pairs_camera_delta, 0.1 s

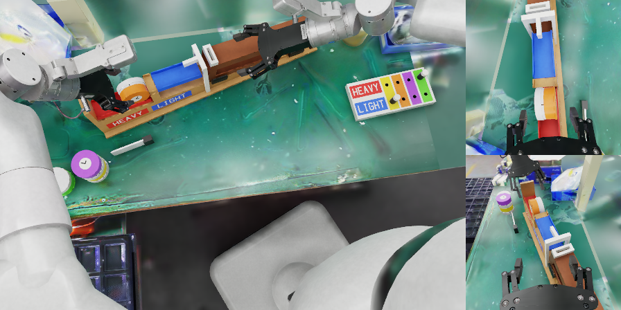R 21 -202 819, -90 19 39, -11 -97 23, 70. L -230 -137 834, 41 -11 91, 40 91 -7, 65. Camera 948, 0 -22 -97

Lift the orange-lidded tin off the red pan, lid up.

R: position x=+0 y=+0 z=+0 rotation rx=+0.0 ry=+0.0 rz=+0.0 grip=+1 | L: position x=-3 y=+0 z=+1 rotation rx=-0.1 ry=-0.4 rz=-0.1 grip=-1
